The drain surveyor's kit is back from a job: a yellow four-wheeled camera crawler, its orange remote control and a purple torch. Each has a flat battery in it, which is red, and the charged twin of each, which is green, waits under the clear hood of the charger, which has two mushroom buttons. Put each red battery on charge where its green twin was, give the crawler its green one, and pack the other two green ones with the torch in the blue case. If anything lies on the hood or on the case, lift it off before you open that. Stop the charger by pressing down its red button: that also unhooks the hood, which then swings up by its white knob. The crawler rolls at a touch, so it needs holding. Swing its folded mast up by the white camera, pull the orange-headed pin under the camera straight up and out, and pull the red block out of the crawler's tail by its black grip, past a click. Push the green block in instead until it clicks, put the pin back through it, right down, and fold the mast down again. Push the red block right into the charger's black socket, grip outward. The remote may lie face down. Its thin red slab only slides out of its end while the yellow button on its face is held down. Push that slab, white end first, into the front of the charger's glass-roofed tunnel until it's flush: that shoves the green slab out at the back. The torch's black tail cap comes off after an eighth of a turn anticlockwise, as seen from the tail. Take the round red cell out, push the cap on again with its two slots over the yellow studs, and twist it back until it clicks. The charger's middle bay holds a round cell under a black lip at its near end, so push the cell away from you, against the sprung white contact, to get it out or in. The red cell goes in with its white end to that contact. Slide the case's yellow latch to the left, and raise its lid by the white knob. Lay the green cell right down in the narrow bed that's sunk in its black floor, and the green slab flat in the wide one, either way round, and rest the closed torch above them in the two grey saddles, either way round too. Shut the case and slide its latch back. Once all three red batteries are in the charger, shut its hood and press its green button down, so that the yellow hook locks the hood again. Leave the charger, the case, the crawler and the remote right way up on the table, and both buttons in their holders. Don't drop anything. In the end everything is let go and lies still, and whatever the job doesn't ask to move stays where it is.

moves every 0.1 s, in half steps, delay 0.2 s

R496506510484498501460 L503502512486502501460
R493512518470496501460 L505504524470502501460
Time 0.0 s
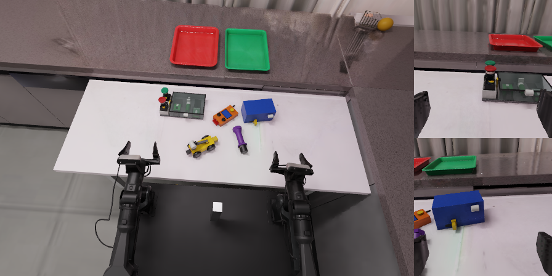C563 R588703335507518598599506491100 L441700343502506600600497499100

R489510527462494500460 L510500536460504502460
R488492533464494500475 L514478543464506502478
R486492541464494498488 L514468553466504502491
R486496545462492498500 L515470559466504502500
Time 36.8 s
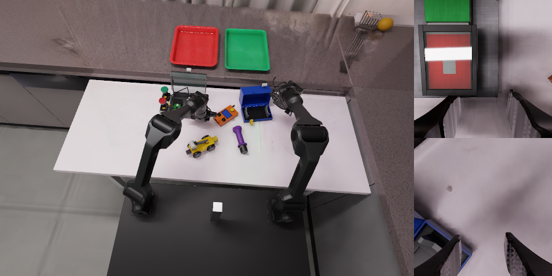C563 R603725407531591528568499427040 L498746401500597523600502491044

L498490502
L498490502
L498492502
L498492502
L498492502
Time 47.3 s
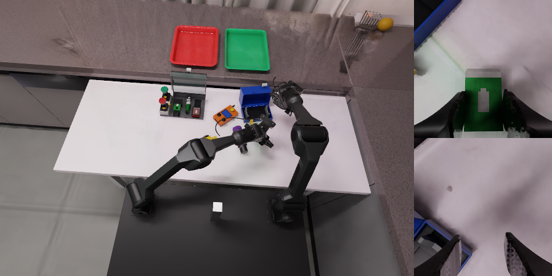C563 R603725407531591528568499427040 L573741374539583540571501429034

L504514500
L506512500
L504510500
L504510500
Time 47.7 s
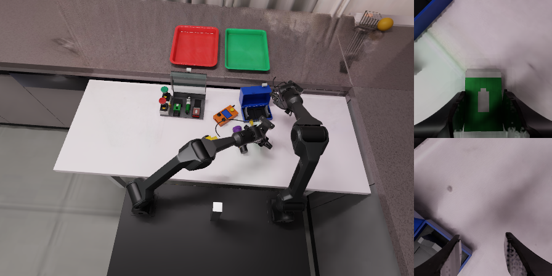C563 R603725407531591528568499427040 L573745374539583540571501430034

L504506500
L504500500
hold
hold
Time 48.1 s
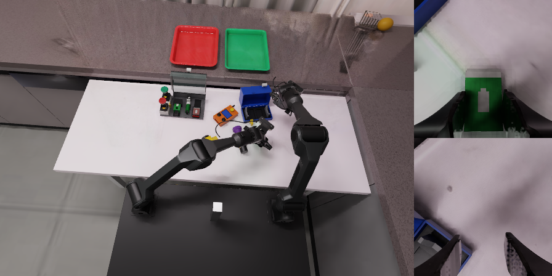C563 R603725407531591528568499427040 L573746374539583540571501429034

hold
hold
hold
hold
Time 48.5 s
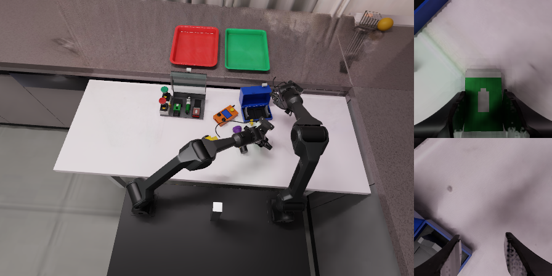C563 R603725407531591528568499427040 L573746374540582541571501429034

R500500500500500500512 L500500498500502500514
R500500500500500500512 L500500498500502500513
R500500500500500500506 L500500498500500500510
L502496500
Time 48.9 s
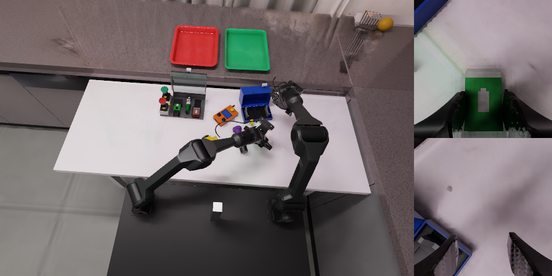C563 R603725407531591528568499427048 L573747374540582541571501429040

L504494500
L502494500
L502494502
L502494502
L494470494
L485444487
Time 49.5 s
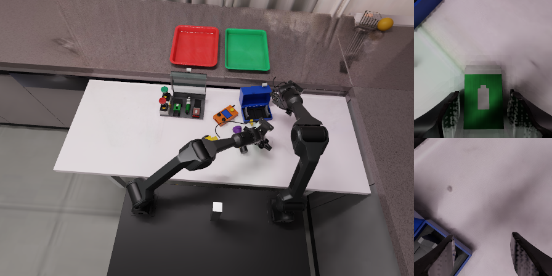C563 R603725407531591528568499427051 L573747374540583540570501429045

L464434496498494500500
L444438509498490502500
L435456517496486504500
R481510479 L425472528494482506500
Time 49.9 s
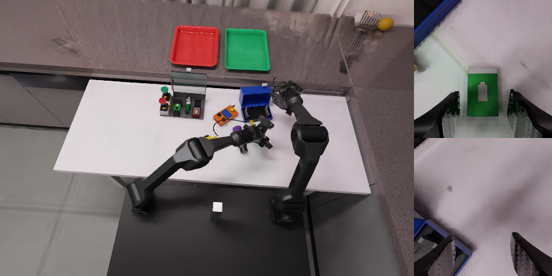C563 R603725407531591528568499427051 L571738372541581541571500429045

R460518460 L418482536494480506500
R445526442 L412484538494478506500
R456524456 L433492529494484506500
R462524458 L433498529494484506500
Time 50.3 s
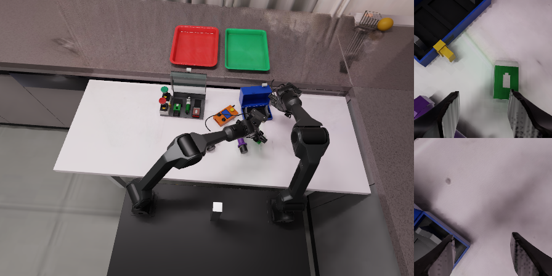C563 R599725403531591528568499427051 L560731375537582543576499436045

R464524456498500500500 L425504532494482506500
R459528446 L413508532492478506500
R470524459 L435510527494482506500
R474524463 L433512531494484506500
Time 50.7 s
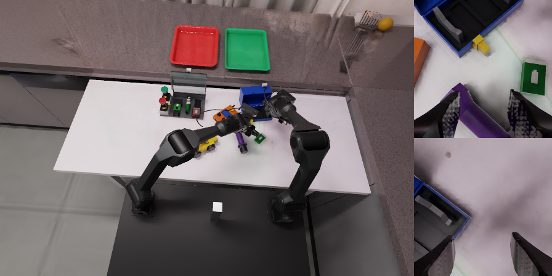C563 R593727397531591529568500427051 L552728379534583544581498441045

R472526461 L425516532494482506500
R470530453 L413520534492480506500
R478526463494500498500 L435520527494484504500
R480526465494500498500 L435518529494482504500
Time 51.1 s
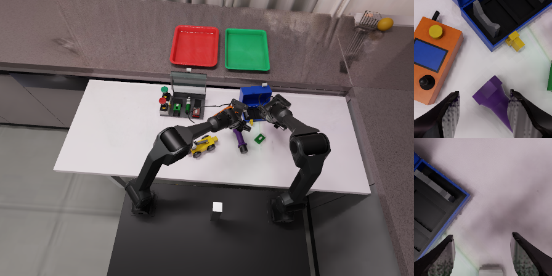C563 R587729390530591530568501427051 L539727384527585546587498451045

R480526463494500498500 L427520529494480504500
R480528457494502498500 L417520534492478506500
R486526467494502498500 L435520527494484506500
R489526468494502496500 L433522527494484506500
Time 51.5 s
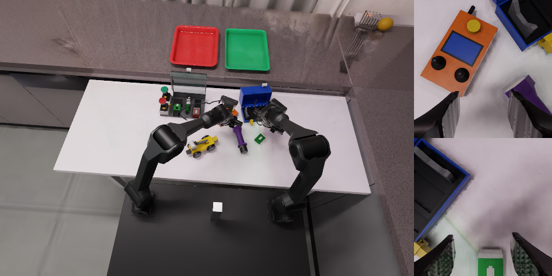C563 R582731385530591530569502428051 L529726389523586547592498460045

R486526467492500496500 L423524528492482506500
R486528463492502496500 L413524532490480506500
R491526468492502496500 L431524525492484506500
R495526470492502496500 L433526523492484506500
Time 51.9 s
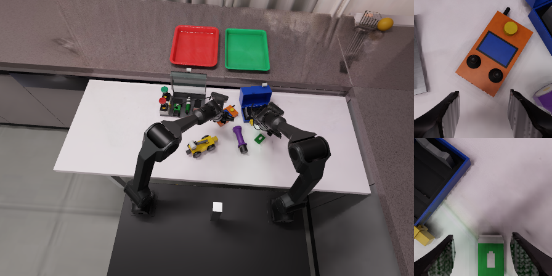C563 R579732383529591531569503427051 L520726392518586547594498467045

R495526470492502496500 L427528521490484506500
R492526466492502496500 L415530526490482506500
R497524472492502494500 L433528521490484506500
R499524472492502494500 L433534519490488504500
